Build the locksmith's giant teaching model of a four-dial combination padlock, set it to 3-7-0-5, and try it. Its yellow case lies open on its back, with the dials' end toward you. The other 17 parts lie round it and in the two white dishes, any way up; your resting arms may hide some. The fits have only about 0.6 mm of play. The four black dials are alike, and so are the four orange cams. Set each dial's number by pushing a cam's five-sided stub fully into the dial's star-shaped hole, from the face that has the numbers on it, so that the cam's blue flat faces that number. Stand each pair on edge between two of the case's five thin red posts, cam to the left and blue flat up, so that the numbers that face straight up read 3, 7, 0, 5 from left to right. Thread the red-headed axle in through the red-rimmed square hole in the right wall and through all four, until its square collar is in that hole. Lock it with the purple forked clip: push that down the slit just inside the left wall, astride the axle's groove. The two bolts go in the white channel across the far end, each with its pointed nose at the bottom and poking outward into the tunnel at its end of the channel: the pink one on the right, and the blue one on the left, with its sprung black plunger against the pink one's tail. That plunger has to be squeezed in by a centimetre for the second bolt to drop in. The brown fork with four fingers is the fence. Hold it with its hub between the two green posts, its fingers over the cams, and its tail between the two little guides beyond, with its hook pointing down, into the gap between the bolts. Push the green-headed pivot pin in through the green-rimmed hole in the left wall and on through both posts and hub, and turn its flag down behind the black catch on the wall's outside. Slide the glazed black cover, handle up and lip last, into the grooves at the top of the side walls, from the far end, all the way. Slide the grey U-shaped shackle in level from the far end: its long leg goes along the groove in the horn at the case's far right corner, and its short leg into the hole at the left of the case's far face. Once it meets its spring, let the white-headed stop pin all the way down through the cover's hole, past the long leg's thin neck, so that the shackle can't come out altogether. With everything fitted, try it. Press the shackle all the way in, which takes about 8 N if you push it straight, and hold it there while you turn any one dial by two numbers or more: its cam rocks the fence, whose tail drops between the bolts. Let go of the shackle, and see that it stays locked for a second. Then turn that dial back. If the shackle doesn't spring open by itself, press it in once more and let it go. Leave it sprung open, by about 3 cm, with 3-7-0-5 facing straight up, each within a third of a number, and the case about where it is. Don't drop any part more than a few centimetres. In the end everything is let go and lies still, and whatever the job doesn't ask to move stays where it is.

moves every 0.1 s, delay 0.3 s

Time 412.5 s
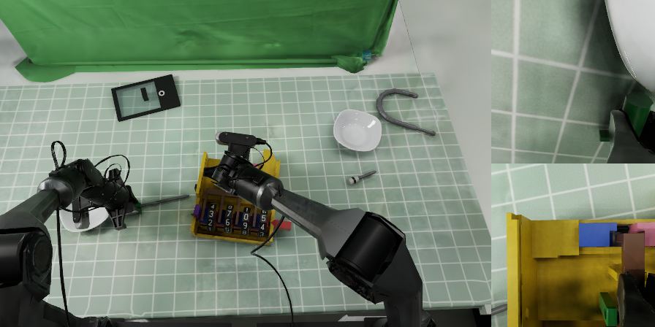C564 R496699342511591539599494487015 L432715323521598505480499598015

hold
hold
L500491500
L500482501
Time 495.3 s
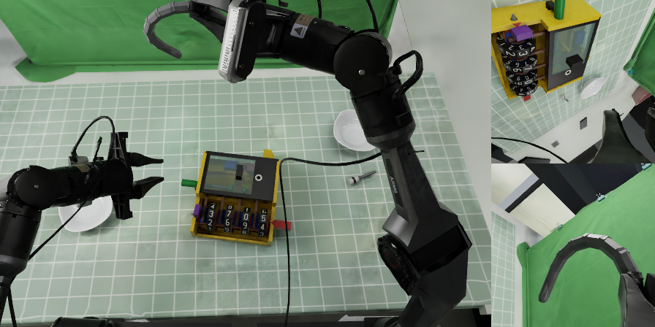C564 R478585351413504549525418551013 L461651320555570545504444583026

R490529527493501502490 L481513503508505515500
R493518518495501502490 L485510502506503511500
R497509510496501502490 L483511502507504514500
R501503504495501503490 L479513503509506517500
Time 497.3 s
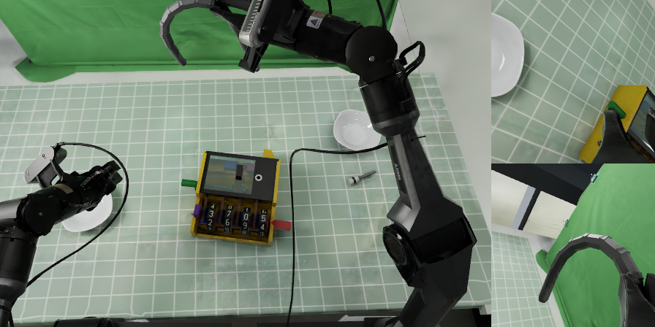C564 R485591362415506553542447573013 L433666321516580557578454542026

R500526528488502507490 L483506499504508516500
R499529527490502506490 L483506499503508516500
R498530526492502504490 L483505499503508516500
R497531526493502503490 L483505499503509516500
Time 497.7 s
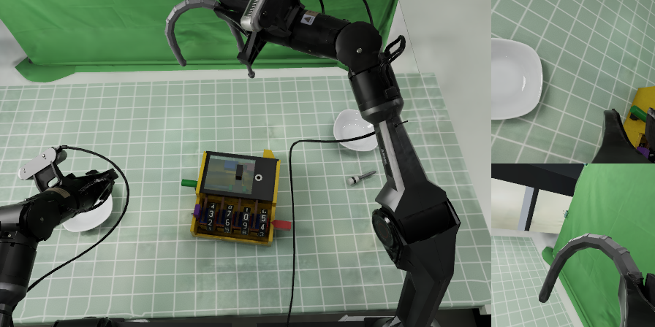C564 R486600372417510554547462579013 L428667320509580559588466533026

R498523519495502502490 L488504500502506512500
R497522519495501502490 L488504500502506512500
R497522520495501503490 L487504500502506513500
R496527523494501503490 L486505499502508515500
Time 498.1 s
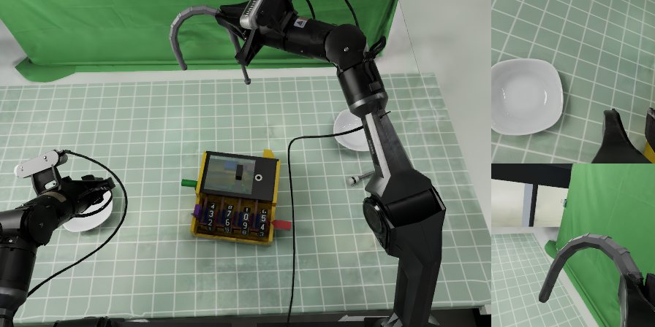C564 R485614382417514555550472582013 L423669320502580560595481523026

R497521516496501502490 L489503500502506512500
R499513511496501503490 L489503499502506512500
R501504507496501504490 L488503499502506513500
R507484499497501506490 L490503500501505510500
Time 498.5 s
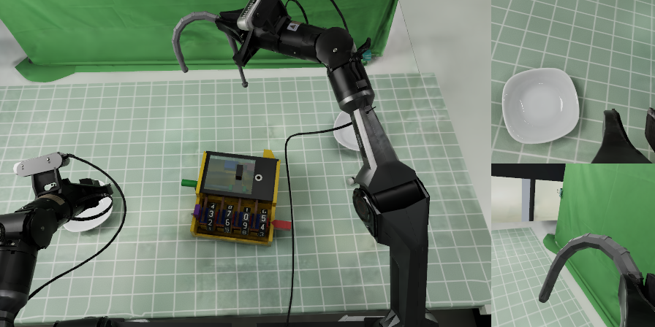C564 R484623389418516555551477583013 L419669319497579561598492516026

R511469491497502508490 L493502500501503506500
R509471489499501506490 L496501501501501503500
R509482490495501506490 L497501501
R510498493490502506490 L498501501
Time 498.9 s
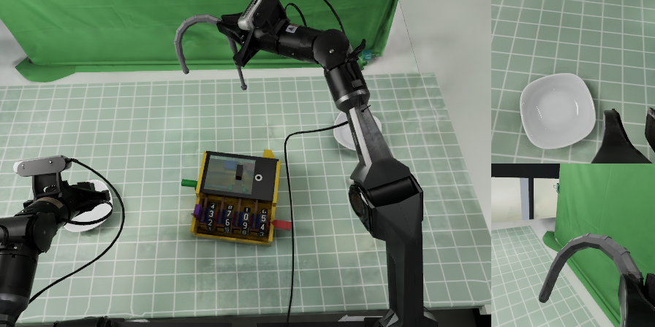C564 R485624390419516556553482583013 L417670319493578562599501511026

R511519499484503505490 L498501501
R510531504482504504490 L499501501
R509531505484503503490
R509532505485504504490
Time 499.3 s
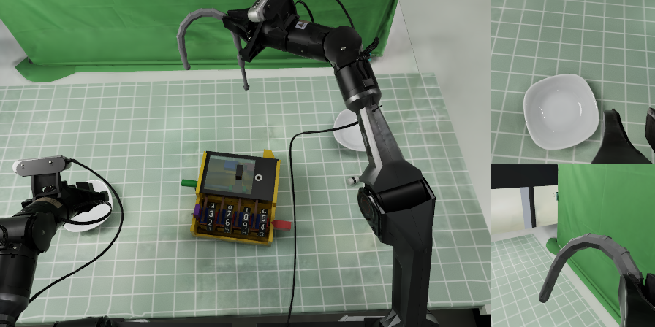C564 R489622388419517556556493583013 L416670319492578562599502510026

R509534505485504504490
R508535505484504504490
R509534505485504504490
R509537505484504504490
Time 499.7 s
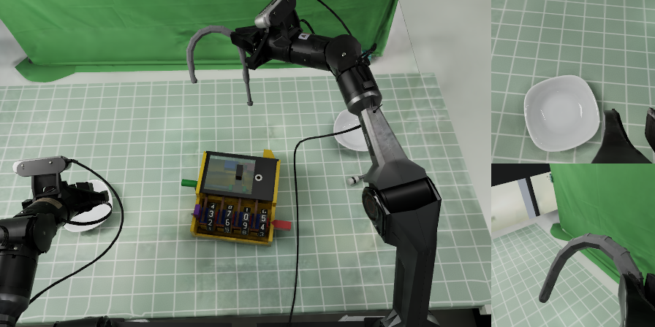C564 R492634391421525555558507581013 L416670319492578563599502510026

R509542505484504504490
R509545504483505503490
R508545503483505503490
R509544503483505503490
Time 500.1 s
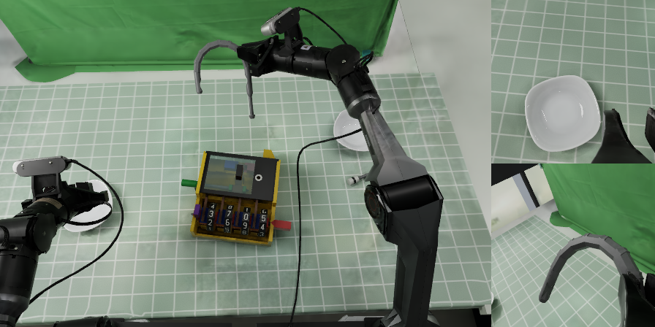C564 R495646392422532554561522576013 L416670319492578563599503510026

R509544503484505504490
R510544502484506504490
R509545502484506504490
R506531501488504503490
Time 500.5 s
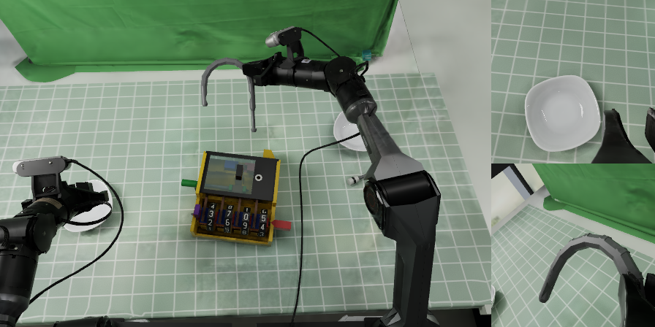C564 R499663394424541551565538566013 L416670319492578563599503510026

R506531500489504503490
R507534499488504503490
R508541499486505503490
R506534499489504502490
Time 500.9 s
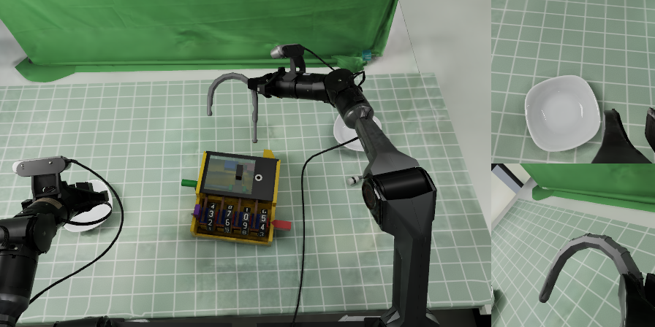C564 R501675394426546548567548556013 L416670319492578563599502510026

R506534498489504502490
R506533498490504502490
R506533498489504502490
R505531498490504502490
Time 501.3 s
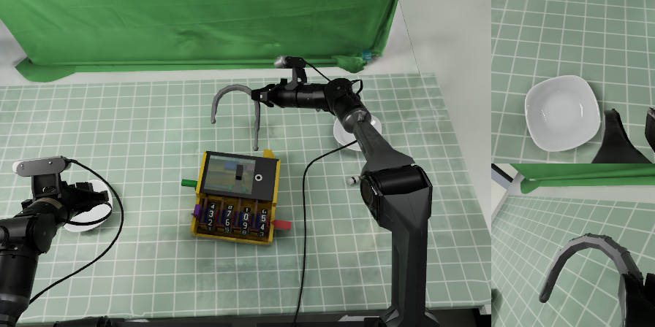C564 R504687394427551545568556547013 L416670319492578563599502510026

R504522498493503502490
R503517497495502502490
R502514497495502502490
R502514498496501501490
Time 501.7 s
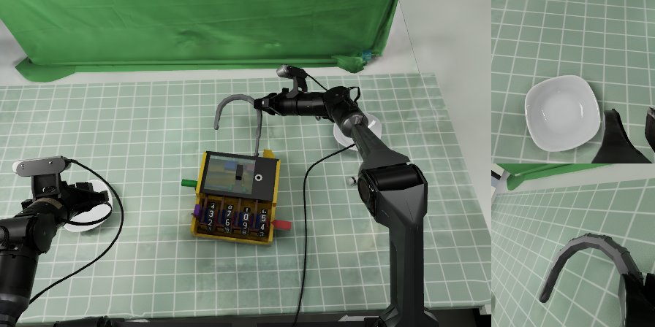C564 R506698394428555543570561538013 L416670319492578563599502510026

R502513498496501501490
R502512497496501501490
R501509498496501501490
R501508498497501501490
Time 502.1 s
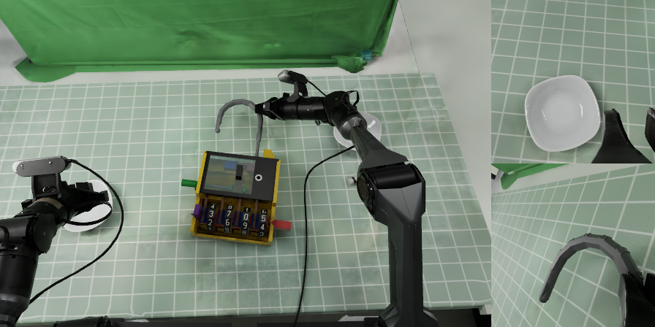C564 R507702394429556542570563535013 L416670319492578563599502510026

R501509498497501501490
R500506498
R500503498
R500501498
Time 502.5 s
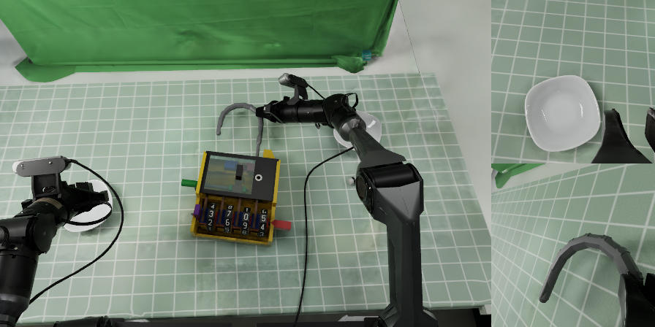C564 R507705394429557541570564532013 L416670319492578563599502510026

hold
hold
hold
hold
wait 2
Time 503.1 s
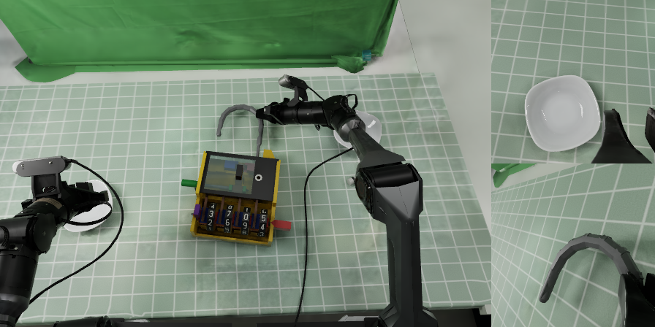C564 R507706393429557540570565531013 L416670319492578563599502510026

hold
R500498500
R503498500
R506498499
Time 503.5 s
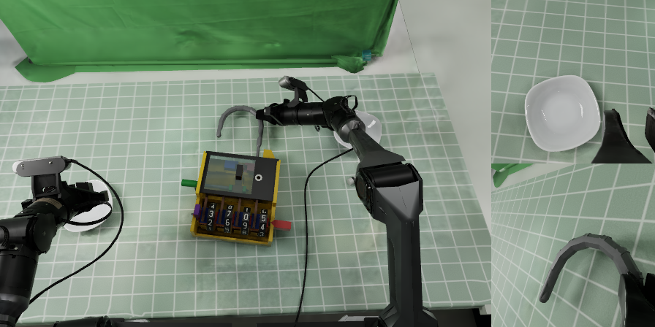C564 R507707393429557540570565531013 L416670319492578563599502510026

R508497499
R509496499
R507495498
R505495497
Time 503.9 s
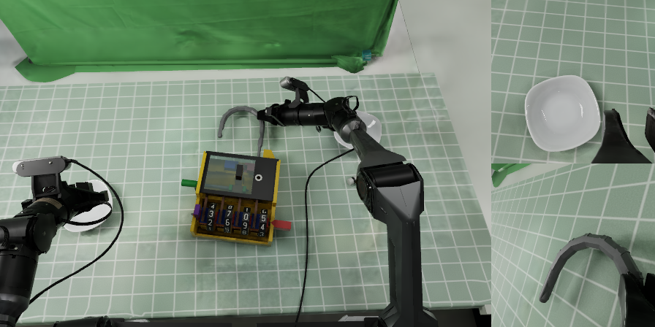C564 R509707393429558541570565530013 L416670319492578563599502510026

R505497497
R504498497
R504499497
R502499496
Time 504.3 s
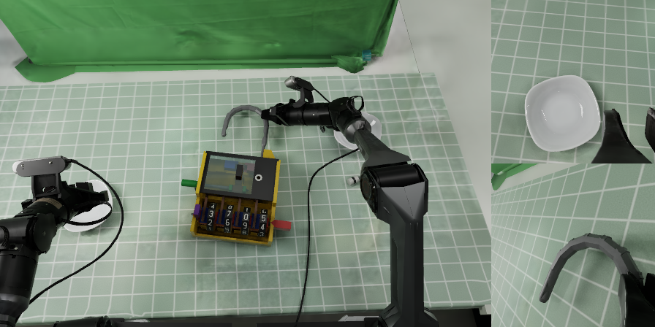C564 R512706393429557541570565530013 L416670319492578563599502510026

R500499496
R498499494
R497499493
R497499491
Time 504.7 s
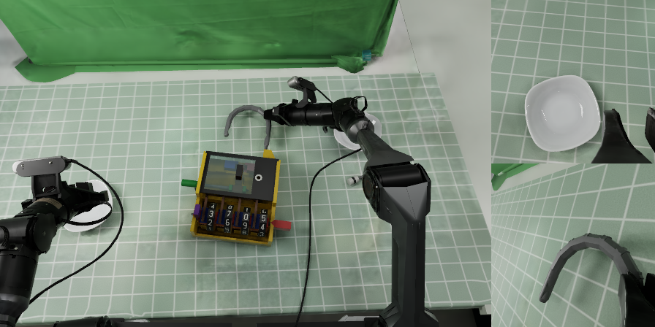C564 R513706393429557541570565530013 L416670319492578563599502510026

R496499490
R496499490
R496499490
R496499493
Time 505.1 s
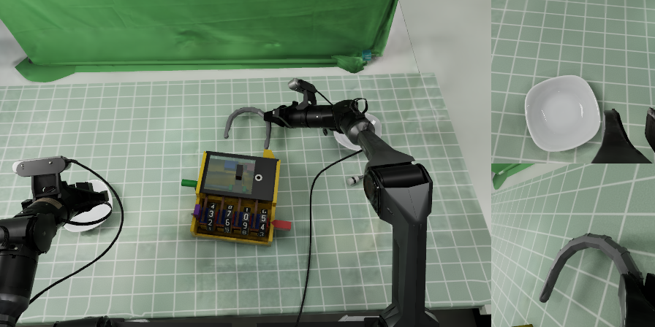C564 R513706391429557541570566529013 L416670319492578563599502510026

R497499496
R497499498
R497499498
R497499498
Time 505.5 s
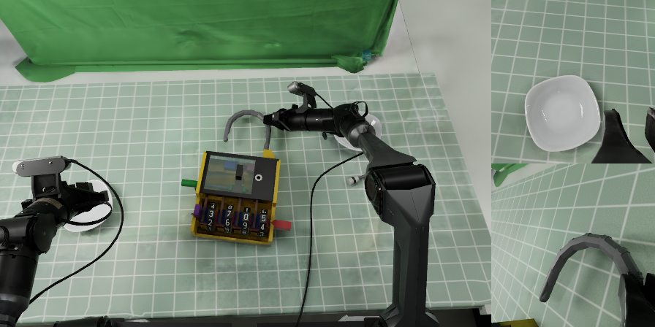C564 R512706389429557541570565530013 L416670319492578563599502510026

R497499498
R497499498
R497499498
R498500498
R499500498
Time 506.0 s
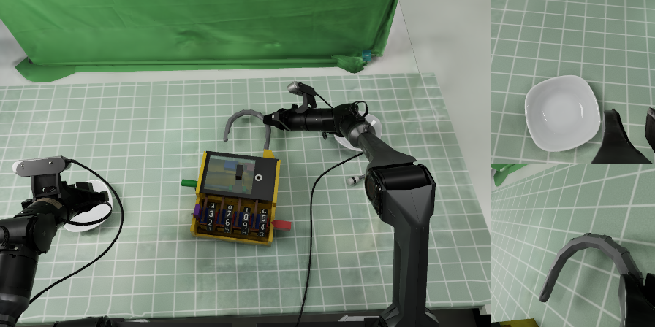C564 R512706389429557541570565530013 L416670319492578563599502510026

hold
R499500496
R499500494
R499500492
R498501492
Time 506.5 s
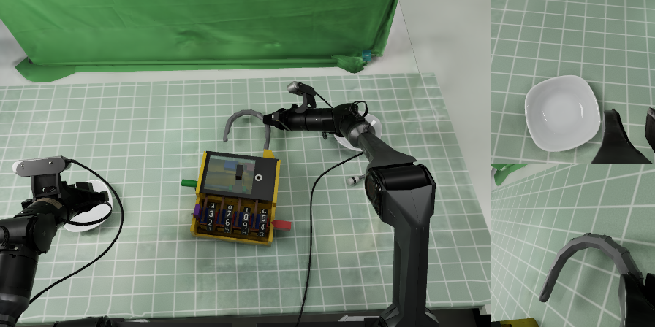C564 R512706389429557541570565531013 L416670319492578563599502510026

R498501490
R497501488
R496502486499497501490
R494503483499496501490
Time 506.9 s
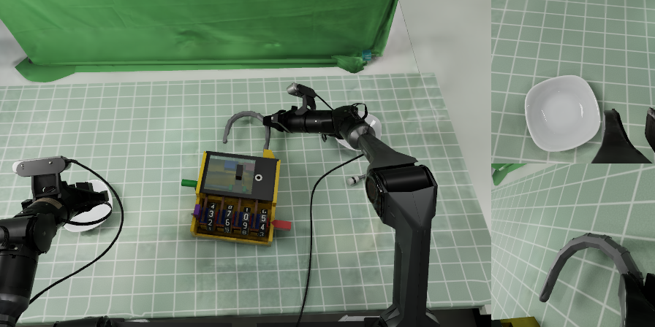C564 R512706387430557543571564529013 L416670319492578563599503510026

R492503481497494502490
R490504479495493502490
R488504477495492502490
R487505475495492502490
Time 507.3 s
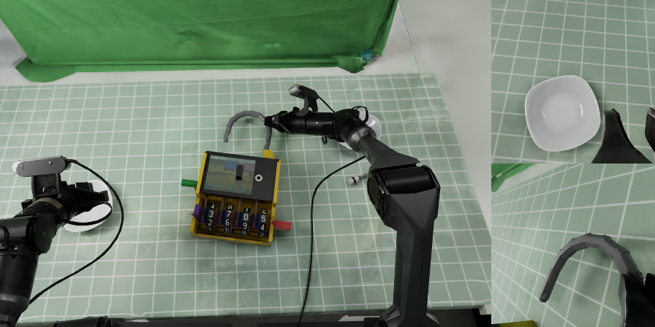C564 R514706387432557546572564527013 L416670319492578563599503510026

R484507473496493503490
R482509472497493503490
R479510472496492503490
R477513470494490503490
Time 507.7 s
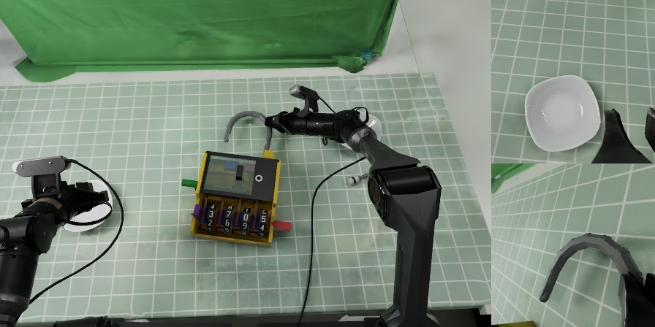C564 R514706387432558546572564526013 L416670319492578563599503510026

R475514469493488503490
R474514467492487503490
R474514467492488503490
R474514467492488503490
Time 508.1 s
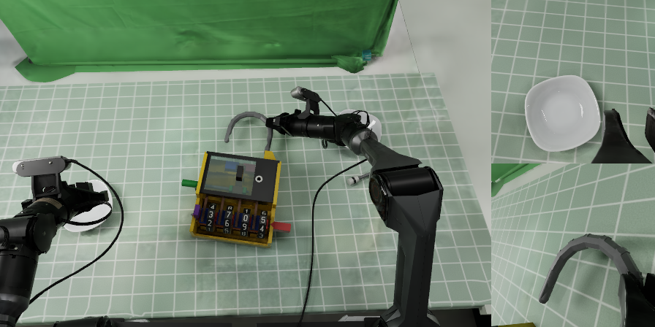C564 R514706386433557548572564526013 L416670319492578563599503510026

R478512473494490503490
R486512482494495502490
R489512485493496502490
R490512486493497502490
R491511487494497502490
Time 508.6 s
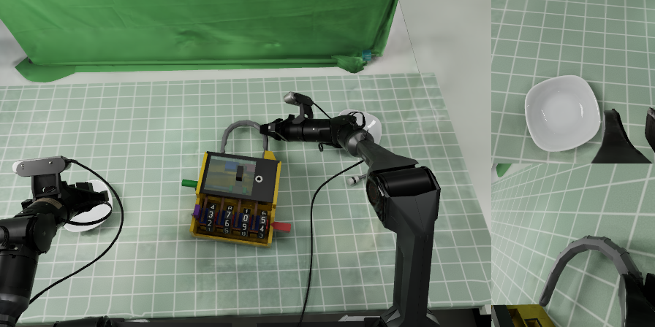C564 R510707381428557541569564532013 L416670319492578563599503510026

R492510488494498502490
R493510489494498502490
R493509490494498502490
R493509490494499502490
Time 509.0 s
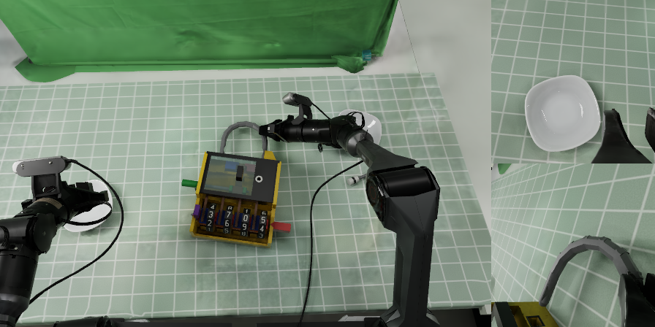C564 R509707380428557540569565532013 L416670319492578563599503510026

R493509490494499501490
R496508493495500502490
R498507496495501502490
R500506498496502502490
R503504501497503502490
R503505501497503502490
R504504503497503502490
R506502505498504502490
R507502506498504502490
R509501508499505502490
R510500510499506502490
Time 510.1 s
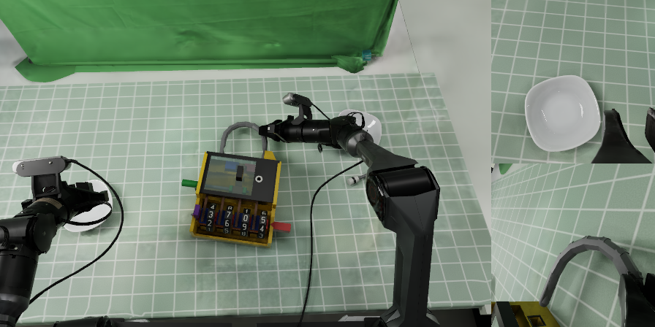C564 R509707380428556540568565532013 L416670319492578563599503510026

R510500511499506502490
R510500511499506501490
R510500510499506501490
R510500511499506501490
R510500510499506501490
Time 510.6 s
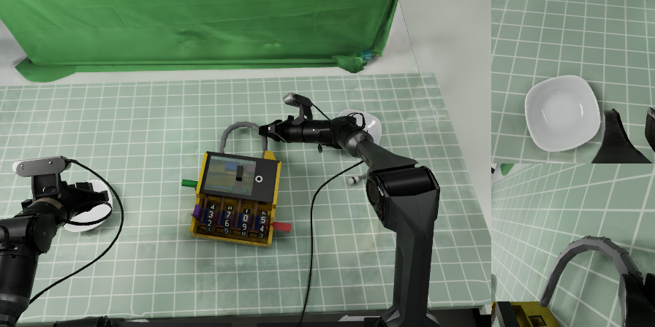C564 R509707380427556540568566532013 L416670319492578563599503510026

R510500510499506501490
R508500509499505501490
R508500509499505501490
R508500509499505500490
R508500508500504500490
R507500508500504500490
R506499507500503500490
R506500506500503500490
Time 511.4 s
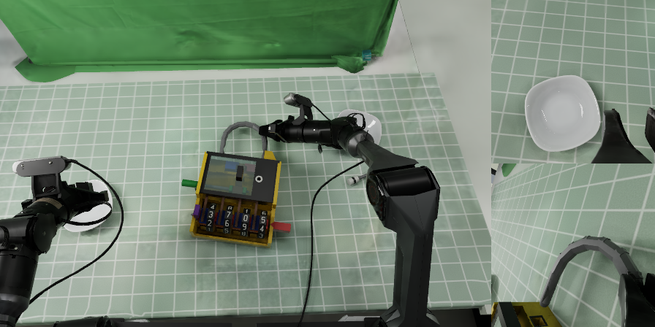C564 R509707380427555540567567531013 L416670319492578563599503510026

R506500507500503499490
R505500504500503499490
R504500501500503499490
R503500498
R503500496
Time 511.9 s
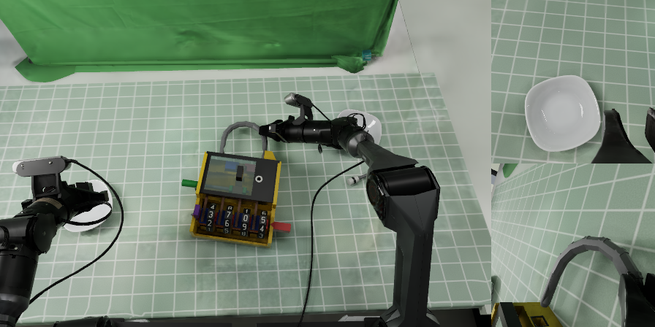C564 R509707380426555540567568530013 L416670319492578563599503510026

R502500493
R500501491
R498501488
R496501486
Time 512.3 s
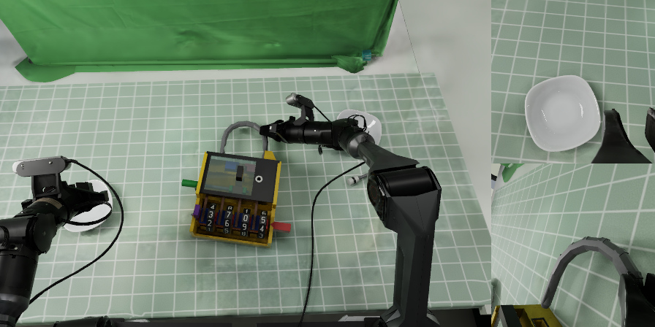C564 R510707380428555542568568528013 L416670319492578563599503510026

R495501484500496499490
R493501482500495499490
R492501482500494499490
R492501482500494499490
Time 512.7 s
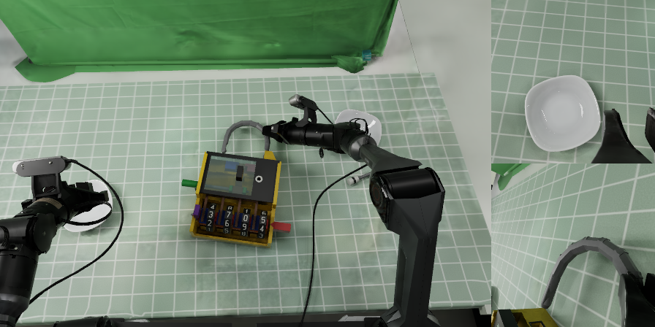C564 R512707380430555545569568524013 L416670319492578563599503510026

R492501483500494499490
R492502483500493499490
R492501482500493499490
R492501482500493498490
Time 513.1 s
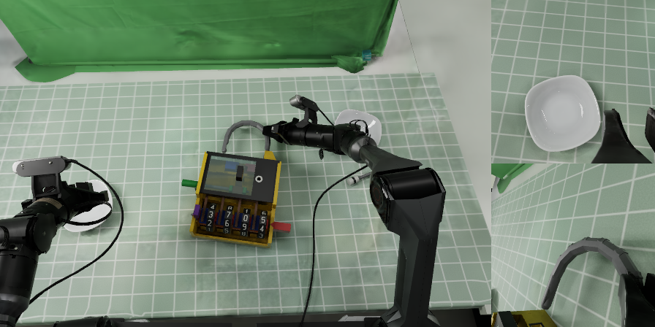C564 R512707380430555546569568524013 L416670319492578563599503510026

R492501483500493498490
R492502483500493499490
R491500484501492499490
R490499486502491498490
R489497490503491498490
R488495492504490499490
R488494495505490499490
R488492497506489499490
R488493496506490499490
R489493496506491499490
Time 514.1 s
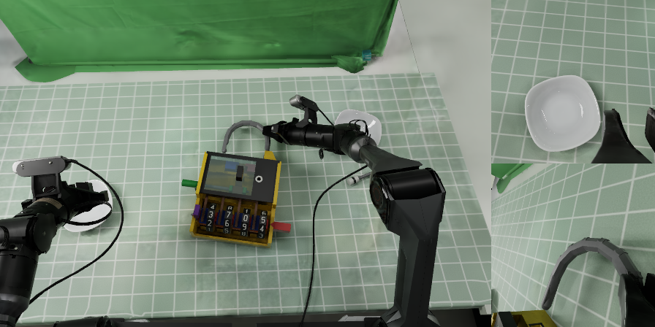C564 R512707380430555545569568524013 L416670319492578563599503510026

R490493496506492499490
R490493496506492499490
R491493496506492499490
R491493496506492499490
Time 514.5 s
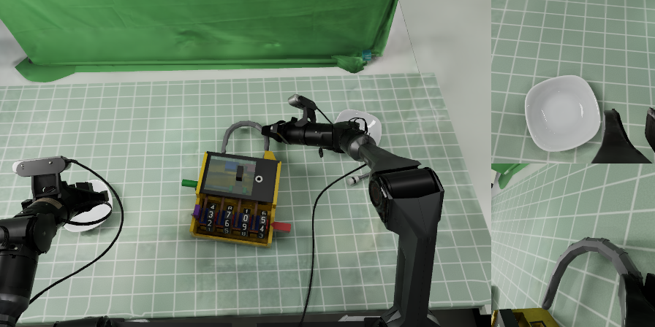C564 R511707380429555544569568525013 L416670319492578563599503510026

R492493496505493499490
R494494497505494498490
R496495498504496499490
R498496499503498499490
R499496499503498500490
